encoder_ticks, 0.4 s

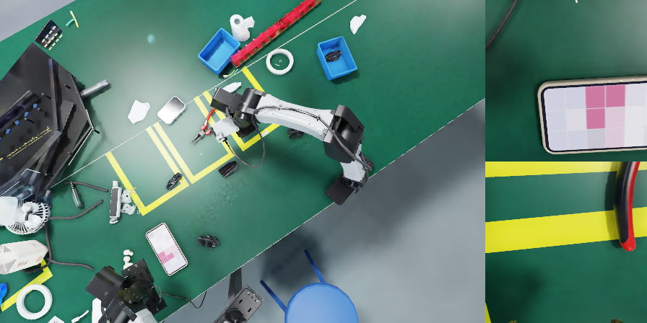R joints 18 121 99 -61 0 -56, 415 -181 84, 12 4 -99, 95 -29 11, 38. L joints 8 91 77 -74 -5 -63, 282 365 153, 3 9 -100, 95 -33 0, 97. Camera 240 18 1025, 9 -12 -99, -75 -66 1
2249,3420,3175,1351,2048,1410,38,2141,3083,2927,1207,1990,1333,97

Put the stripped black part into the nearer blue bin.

2445,3389,3125,1382,2050,1612,37,2141,3083,2927,1207,1990,1333,97
